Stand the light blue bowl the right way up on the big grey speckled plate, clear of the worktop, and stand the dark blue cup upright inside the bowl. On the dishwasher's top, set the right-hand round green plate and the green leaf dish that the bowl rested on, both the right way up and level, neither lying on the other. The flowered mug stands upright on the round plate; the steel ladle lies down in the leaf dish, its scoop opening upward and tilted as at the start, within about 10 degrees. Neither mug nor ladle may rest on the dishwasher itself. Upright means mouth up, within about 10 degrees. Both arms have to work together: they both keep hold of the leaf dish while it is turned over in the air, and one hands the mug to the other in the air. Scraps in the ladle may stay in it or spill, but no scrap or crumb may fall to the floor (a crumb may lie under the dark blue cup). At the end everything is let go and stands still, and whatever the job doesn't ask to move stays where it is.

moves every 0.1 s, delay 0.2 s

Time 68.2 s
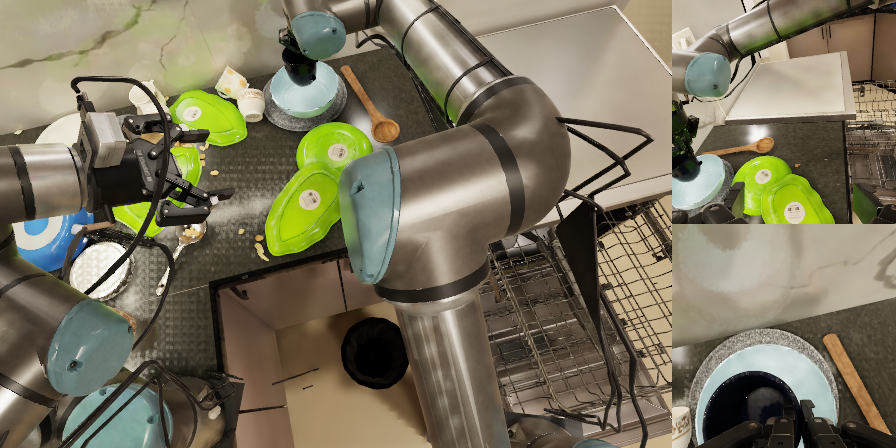C565 R478657429500595531600500500009 L455609326566559546541523412088

hold
R500517500
R499549499500500501492
R499566499
R499560498
R500543498
R500525499
R501513499
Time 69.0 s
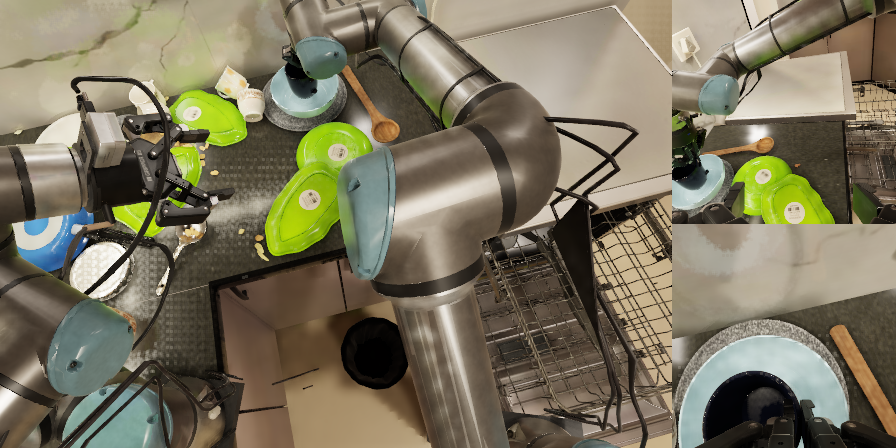C565 R477669429499595531600501500009 L455609326566559546541523412088

R501507500
R501504500
R501502500
hold
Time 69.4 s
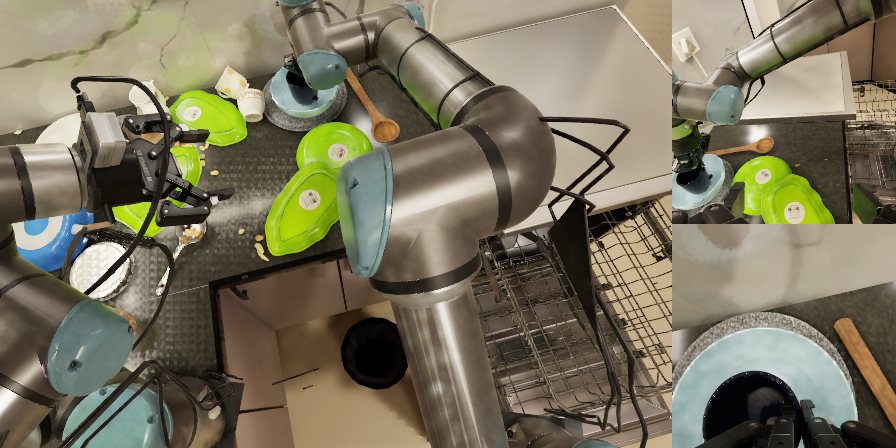C565 R477674429499595531600501500009 L455609326566559546541523412088

hold
hold
hold
R499499500499500500540
R499498500499500500540
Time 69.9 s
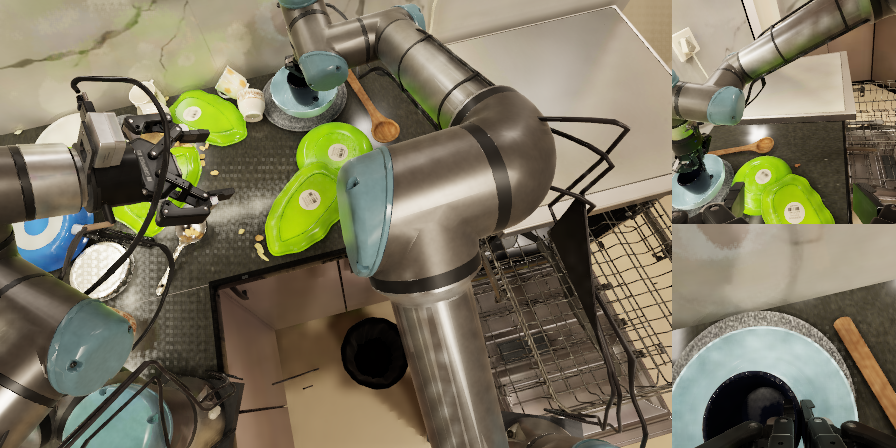C565 R477674429499595531600501500009 L455609326566559546541523412088

R499492500500500500540
R500486500500500500540
R500482500500500500540
R500477500500500500540
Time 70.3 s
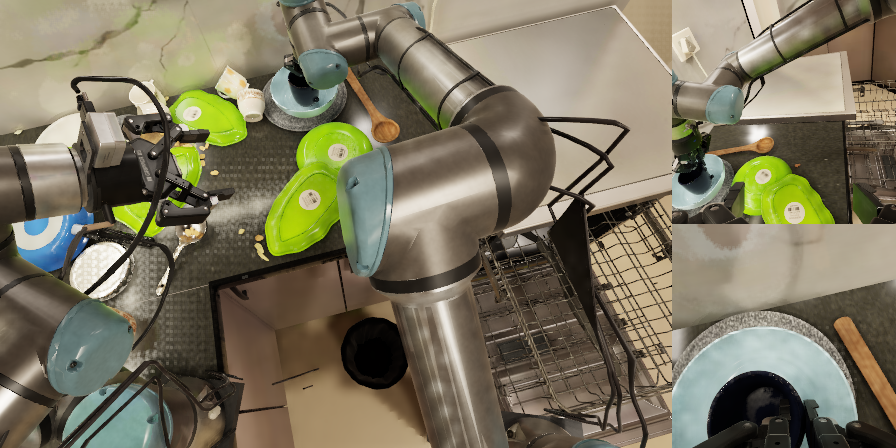C565 R477674429499595530600501500022 L455609326566559546541523412088

R500478500500500500540
R500483500500500500539
R500489500501500501536
R500493500501500501525
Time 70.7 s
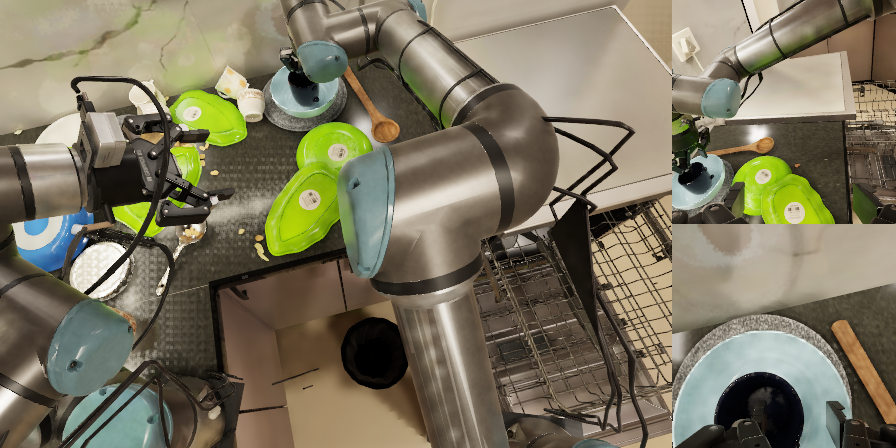C565 R477670429499596529600501500058 L455609326566559546541523412088

R500495501501500501510
R500497500
R500498500
hold
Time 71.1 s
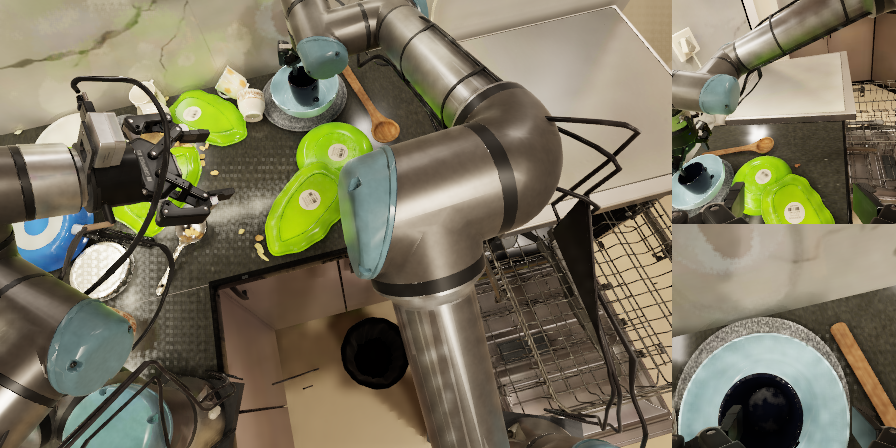C565 R477668429499595530600501500088 L455609326566559546541523412088

hold
hold
hold
hold
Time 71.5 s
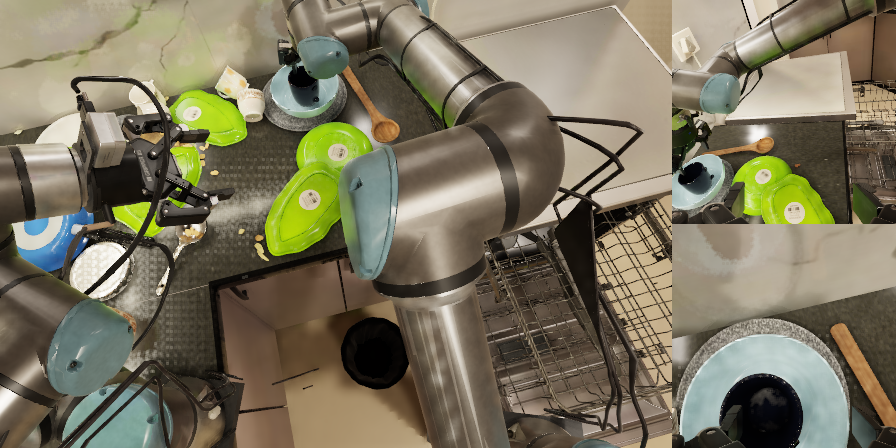C565 R477668429498595530600502500088 L455609326566559546541523412088

R501501499499501500500
R503501497498504502500
R506502493497508504500
R509503488495513507500
R513504482492519510500
R517505476490524513500
R520505470487529516500
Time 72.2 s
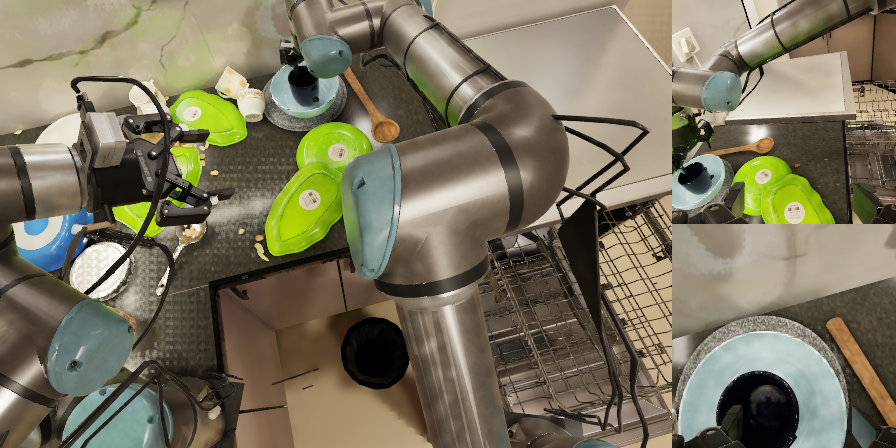C565 R479668427497596528600505494088 L455609326566559546541523412088

R523505464485534518500
R525504458483539519500
R526503453480542520500
R526502448478546521500
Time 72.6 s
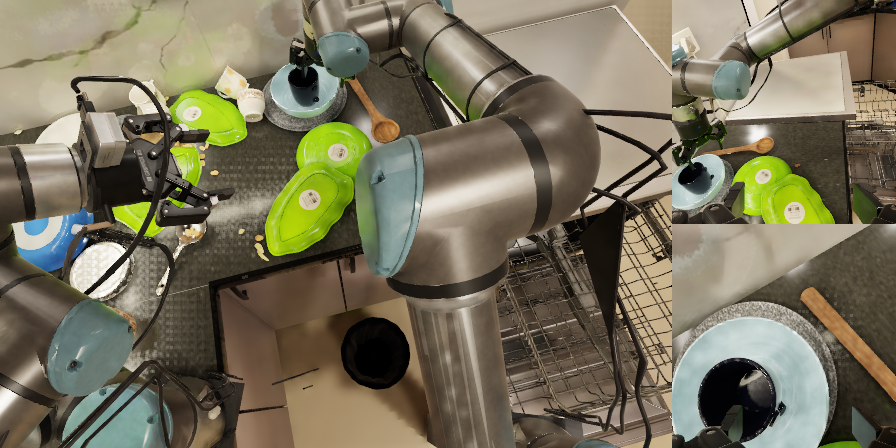C565 R483669421491598520595515471088 L455609326566559546541523412088

R525500445476548521500
R523498442474550520500
R522496440472551520500
R520494439471552519500
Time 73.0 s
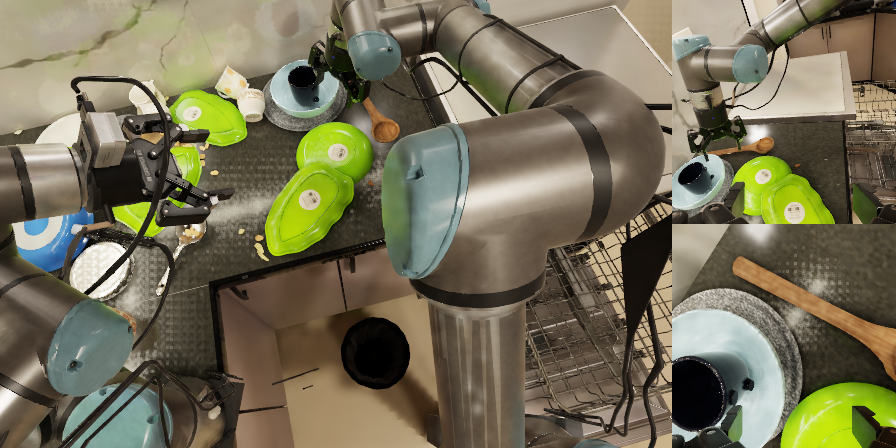C565 R489670409479597508574521436088 L455609326566559546541523412088

R518492439470551518500
R515491440469550517500
R513490442469548516500
R511489446470545515500
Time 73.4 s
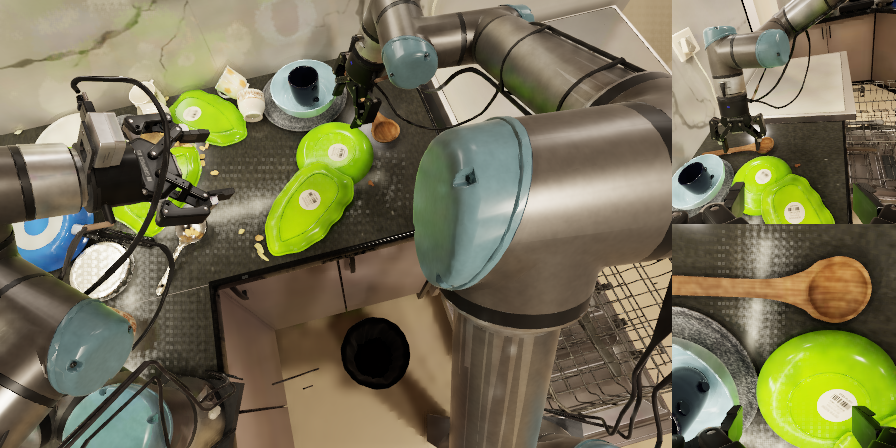C565 R495669395465594498537512408088 L455609326566559546541523412088

R509488450471542513500
R507488455472538512500
R506489460475533510500
R504490466478528509500
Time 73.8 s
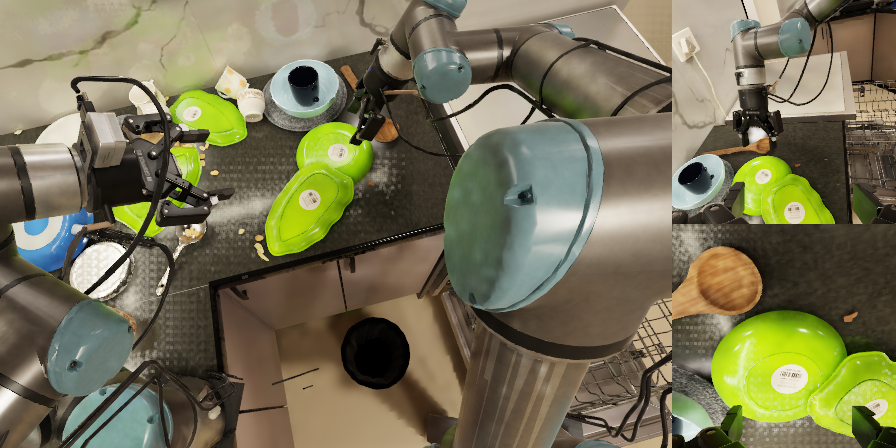C565 R498666381451587491499490401088 L455609326566559546541523412088

R503492473482522507500
R502494480487516505500
R501496487492510503500
R501498493495506502500
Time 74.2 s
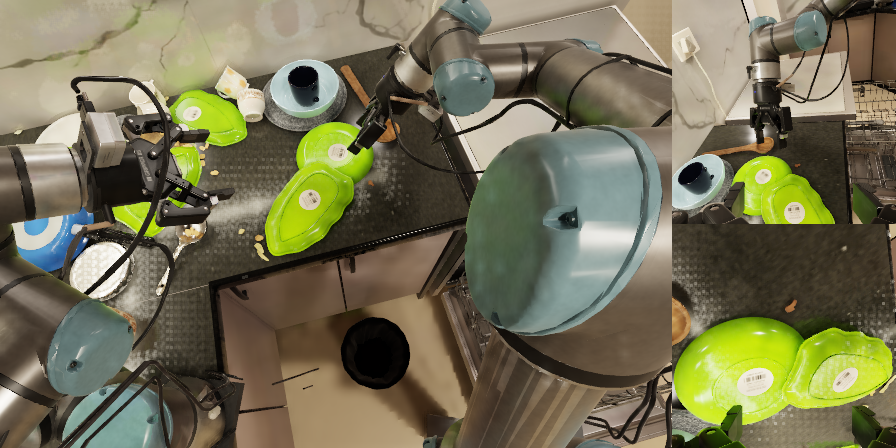C565 R499664373442581488477470407088 L455609326566559546541523412088

R500499496498503501500
hold
hold
hold
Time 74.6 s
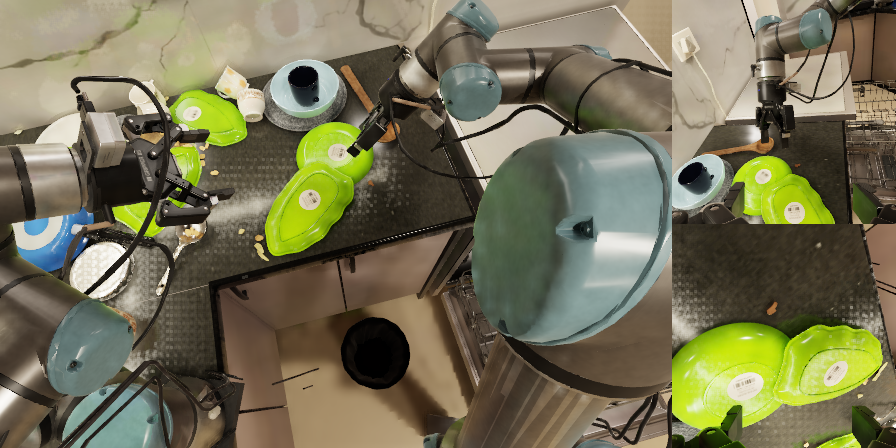C565 R499663371440579488472465411088 L455609326566559546541523412088

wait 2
R500503499497502501500
R497508494491508504500
R494516487481516508500
R491525479470526513500
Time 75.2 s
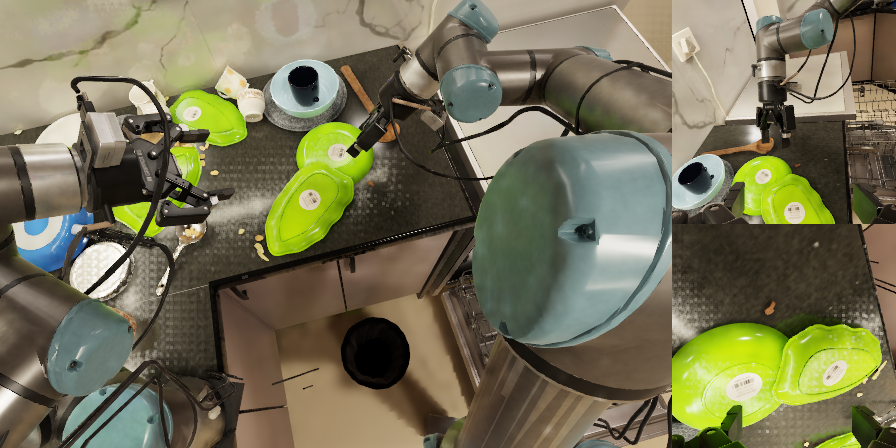C565 R499663370439579488471464411088 L455609326566559546541523412088

R489530474460534516500
R488532472452539519500
R489530472448541520500
R491525475448540520500
